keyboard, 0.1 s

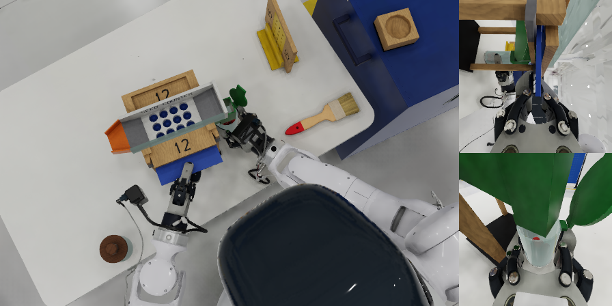R -16 1234 339, -78 8 62, 62 1 79, 63. L -90 1102 188, 23 0 97, 0 -100 0, 4. Camera 1314, 0 98 19, 100 0 0

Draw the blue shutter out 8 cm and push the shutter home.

R> x41 L> f1 s2 x4
